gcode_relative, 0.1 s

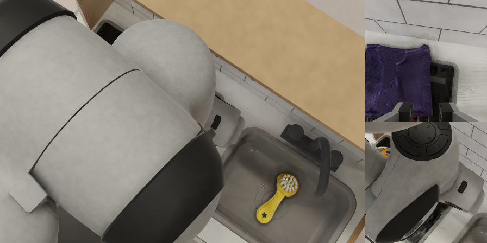R 394 -24 108, 22 6 -97, 17 -99 -2, 26. Camera 198 -151 1107, 17 12 -98, 57 -82 0

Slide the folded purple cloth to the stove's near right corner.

G91 G1 X1.5 Y1.1 Z-6.5 A0.0 B0.0 C0.0 S27.1
